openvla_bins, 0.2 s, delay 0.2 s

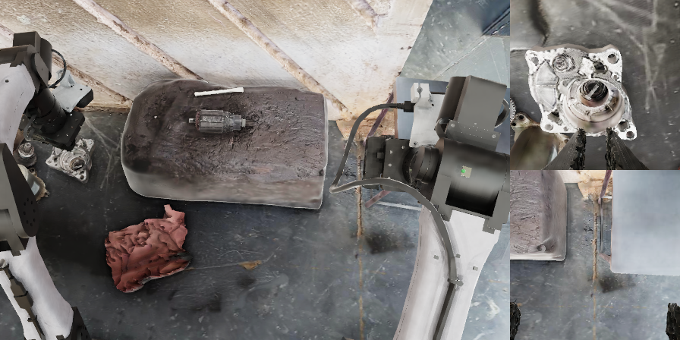R 213 -8 715, 2 -7 100, 100 8 -1, 94. L -365 -50 984, 0 43 90, 94 30 -14, 16. Camera 963, 0 -42 -91

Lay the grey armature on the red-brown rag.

128 128 128 128 128 128 255 148 115 102 143 136 150 109
